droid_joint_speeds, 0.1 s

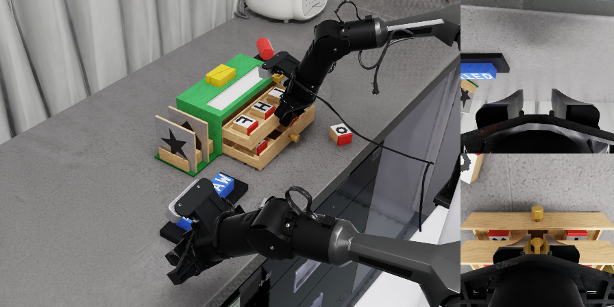R joints 32 100 -80 -9 57 31, 360 -121 75, 33 1 -94, -5 100 0, 17. L joints 9 49 -31 -6 29 8, 256 325 117, 74 6 -67, -8 100 0, 40. Camera -188 752 806, 49 -60 -63, -78 -63 0

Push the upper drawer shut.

[-0.06, 0.19, -0.26, 0.03, 0.06, -0.08, 1.00, 0.00, 0.00, 0.00, 0.00, 0.00, 0.00, 0.54]
